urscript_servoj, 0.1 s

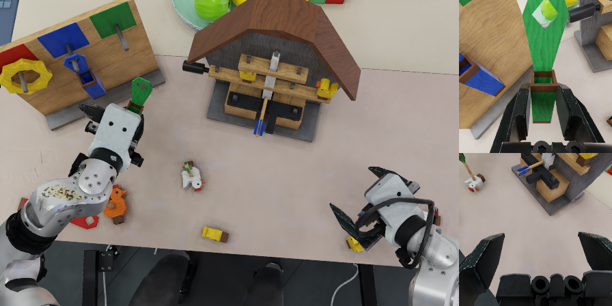R joints 3 -64 -36 -21 33 43 62, 261 -237 142, 59 54 -60, 72 -69 8, 82. L joints -46 53 -15 -25 -81 66 42, 362 130 128, 85 -14 -51, -30 -92 -24, 25. Camera 141 -49 820, 24 2 -97, 7 -100 0
servoj([0.0447, -1.1234, -0.6221, -0.3612, 0.5803, 0.7572, 1.0851]) # right
rq_move(0) # right
servoj([-0.7952, 0.9275, -0.2664, -0.4337, -1.4070, 1.1560, 0.7328]) # left
rq_move(178) # left

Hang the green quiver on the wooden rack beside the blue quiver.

servoj([-0.7548, 0.7425, -0.3125, -0.5003, -1.3296, 1.0382, 1.0107]) # left
rq_move(255) # left
